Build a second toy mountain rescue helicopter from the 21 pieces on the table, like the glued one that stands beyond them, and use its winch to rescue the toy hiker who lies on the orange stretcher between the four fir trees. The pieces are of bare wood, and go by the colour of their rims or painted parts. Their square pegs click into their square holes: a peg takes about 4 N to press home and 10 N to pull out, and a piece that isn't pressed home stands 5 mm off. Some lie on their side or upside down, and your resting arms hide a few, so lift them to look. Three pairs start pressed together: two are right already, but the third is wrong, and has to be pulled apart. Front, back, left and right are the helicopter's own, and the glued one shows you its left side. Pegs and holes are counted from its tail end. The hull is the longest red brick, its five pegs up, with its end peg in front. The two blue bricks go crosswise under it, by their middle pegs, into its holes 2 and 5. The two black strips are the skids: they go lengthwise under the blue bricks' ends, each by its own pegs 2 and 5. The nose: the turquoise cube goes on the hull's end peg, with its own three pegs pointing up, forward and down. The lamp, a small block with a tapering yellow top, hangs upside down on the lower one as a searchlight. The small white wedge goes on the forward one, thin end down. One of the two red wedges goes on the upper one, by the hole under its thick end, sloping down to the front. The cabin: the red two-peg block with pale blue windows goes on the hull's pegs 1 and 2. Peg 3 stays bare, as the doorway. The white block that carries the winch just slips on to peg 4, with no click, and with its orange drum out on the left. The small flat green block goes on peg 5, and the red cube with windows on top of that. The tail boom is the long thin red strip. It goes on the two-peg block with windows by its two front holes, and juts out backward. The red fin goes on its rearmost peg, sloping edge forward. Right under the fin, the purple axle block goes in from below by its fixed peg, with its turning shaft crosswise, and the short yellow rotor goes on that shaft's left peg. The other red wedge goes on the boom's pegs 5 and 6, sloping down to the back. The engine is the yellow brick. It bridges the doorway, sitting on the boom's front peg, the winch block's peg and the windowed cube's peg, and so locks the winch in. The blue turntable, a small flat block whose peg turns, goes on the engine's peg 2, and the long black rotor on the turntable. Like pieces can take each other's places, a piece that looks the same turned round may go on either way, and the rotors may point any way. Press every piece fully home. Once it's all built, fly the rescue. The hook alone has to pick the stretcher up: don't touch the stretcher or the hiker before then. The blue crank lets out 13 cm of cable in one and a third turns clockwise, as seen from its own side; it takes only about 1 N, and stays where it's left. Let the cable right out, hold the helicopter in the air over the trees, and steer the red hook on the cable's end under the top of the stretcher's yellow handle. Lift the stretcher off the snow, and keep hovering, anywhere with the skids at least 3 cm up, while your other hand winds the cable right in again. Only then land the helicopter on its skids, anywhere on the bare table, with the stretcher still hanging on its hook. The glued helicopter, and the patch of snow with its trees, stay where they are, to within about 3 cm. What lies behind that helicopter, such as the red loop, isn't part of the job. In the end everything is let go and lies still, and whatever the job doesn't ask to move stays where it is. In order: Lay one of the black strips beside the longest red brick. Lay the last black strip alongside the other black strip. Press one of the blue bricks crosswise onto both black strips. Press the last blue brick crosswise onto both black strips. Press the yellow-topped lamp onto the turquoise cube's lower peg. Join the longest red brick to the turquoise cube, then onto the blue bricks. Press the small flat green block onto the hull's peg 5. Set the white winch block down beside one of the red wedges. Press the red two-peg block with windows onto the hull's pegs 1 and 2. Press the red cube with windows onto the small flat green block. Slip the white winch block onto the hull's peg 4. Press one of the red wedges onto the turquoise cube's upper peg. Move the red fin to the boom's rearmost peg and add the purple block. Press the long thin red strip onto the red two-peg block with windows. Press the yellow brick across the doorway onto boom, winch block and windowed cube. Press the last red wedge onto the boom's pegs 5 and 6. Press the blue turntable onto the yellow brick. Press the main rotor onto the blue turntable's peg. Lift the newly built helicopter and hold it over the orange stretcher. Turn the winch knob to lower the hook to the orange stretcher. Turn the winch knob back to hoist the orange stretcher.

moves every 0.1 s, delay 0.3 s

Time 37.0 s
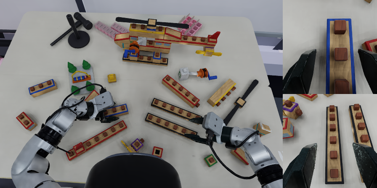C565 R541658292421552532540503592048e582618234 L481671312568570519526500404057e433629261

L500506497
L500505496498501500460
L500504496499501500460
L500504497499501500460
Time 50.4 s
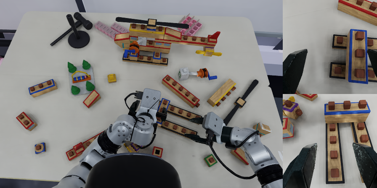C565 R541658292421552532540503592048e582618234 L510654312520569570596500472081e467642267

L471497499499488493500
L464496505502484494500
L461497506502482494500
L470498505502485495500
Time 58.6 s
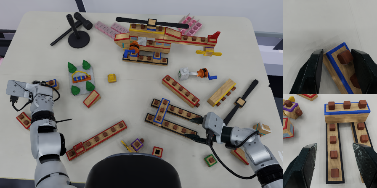C565 R541658292421552532540503592048e582618234 L398669334440564547526460588038e442626272

hold
hold
hold
L501494499
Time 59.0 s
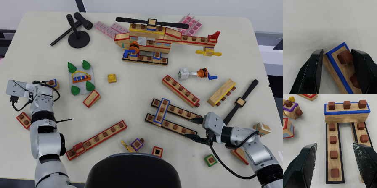C565 R541658292421552532540503592048e582618234 L398669334440564547526459588038e442626272

L501488500500501500490
L506468500502507499490
L508450502505512499490
L513436506508518501490
L518436509509521502490
L519448506507522504490
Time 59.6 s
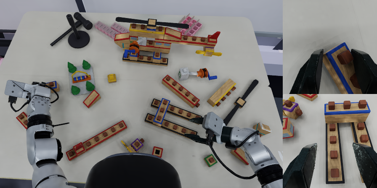C565 R541658292421552532540503592048e582618234 L399666332443567547529462588038e439628268

L519456504506522505490
L523469503506521505490e495502489
L526476503506521505490e498506490
L528483503507521504490
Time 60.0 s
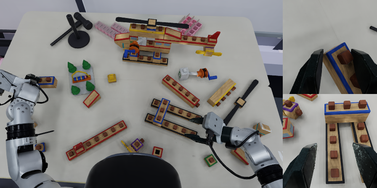C565 R541658292421552532540503592048e582618234 L405649332455563563551460576038e431627260

L524483501507520505490
L527485501507520504490
L530485502506521503490
L531487502505521502490e500502498
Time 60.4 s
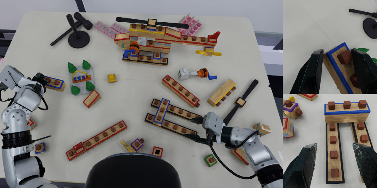C565 R541658292421552532540503592048e582618234 L416646332472560575571461559038e430628256

L531488501504522501490e501502500
L530490500503521501490
L527488500503520502490
L528488501502520501490
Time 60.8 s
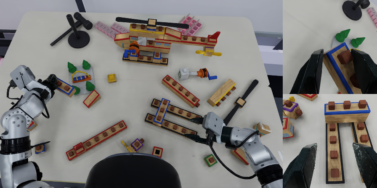C565 R541658292421552532540503592048e582618234 L428645331492558581585462536038e428628254

L530489501501521500490
L531491501499521499490
L531494500498521499490e504493515
L533499500497519498490e507498516
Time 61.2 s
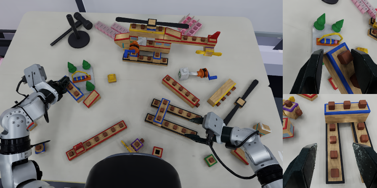C565 R541658292421552532540503592048e582618234 L439644330513558580592463512037e429628255

L535503500497516498490
L527503501498511498490
L528506501499508498490
L529509502499506499490
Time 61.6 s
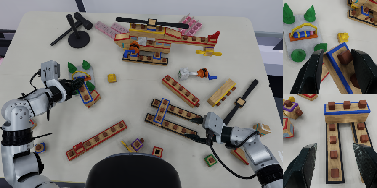C565 R541658292421552532540503592048e582618234 L452644329534562571592461489037e430626259

L535511503500506498490
L535510504501506499490
L534510505502506499490
L534510505502506500490
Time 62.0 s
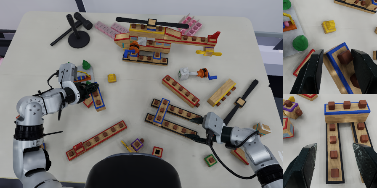C565 R541658292421552532540503592048e582618234 L464649327544565562589459480037e434628262

L534511505503507500490
L533510505503507500490
L529508506503506500490
L523505507503505499490
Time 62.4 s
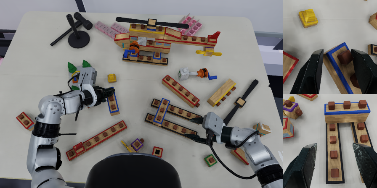C565 R541658292421552532540503592048e582618234 L477656326550567555587458473037e439632265

L517503507504504499490
L514501507504503499490
L513499507504502499490
L511497508504501499490
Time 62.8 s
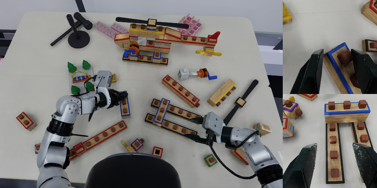C565 R541658292421552532540503592048e582618234 L487661325554567550584458465037e444634267

L508496508504501499490
L508495508504501499490
L507495508503500499490
L508495508503500498490
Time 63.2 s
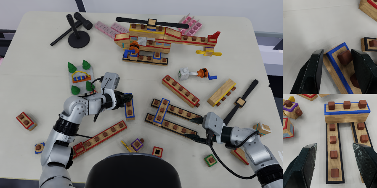C565 R541658292421552532540503592048e582618234 L492664325556567548582459461037e446635268

L506495508504500498490
L504493508504500498490
L502491508504499498490
L501491507503499498490
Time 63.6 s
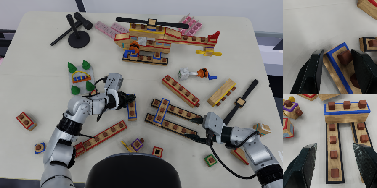C565 R541658292421552532540503592048e582618234 L494666325557568547582460459037e447635268

L501491508503499498490
L501491508503499498490
L500493507503499499490
L500495504
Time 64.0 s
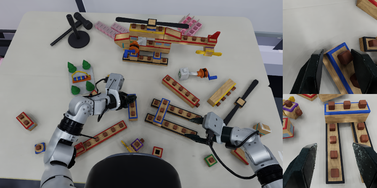C565 R541658292421552532540503592048e582618234 L495666325557567547581460458037e447635268

L500496502
L501497501
hold
hold
